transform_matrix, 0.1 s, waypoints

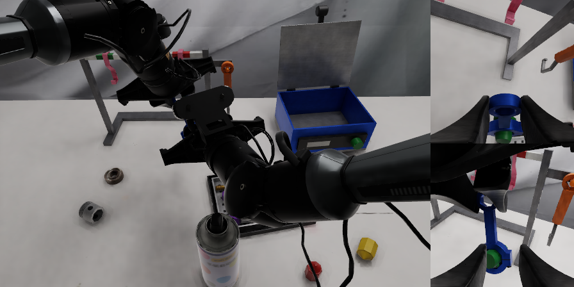R 403 31 168, 90 32 -30, 36 -93 6, 28. L 461 75 186, 54 -12 -83, 16 -96 24, 28. Camera 16 -12 480, 73 4 -68, 1 -100 -5
right matrix: 0.257 0.359 0.897 0.403 0.165 -0.931 0.325 0.031 0.952 0.065 -0.299 0.168; gripper: 0.028
left matrix: 0.825 0.162 0.542 0.461 0.267 -0.956 -0.121 0.075 0.498 0.245 -0.832 0.186; gripper: 0.028

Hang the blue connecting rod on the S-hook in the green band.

right matrix: 0.368 0.428 0.825 0.402 0.084 -0.900 0.429 0.040 0.926 -0.088 -0.367 0.161; gripper: 0.033
left matrix: 0.760 0.081 0.645 0.486 0.173 -0.982 -0.080 0.128 0.627 0.172 -0.760 0.182; gripper: 0.017
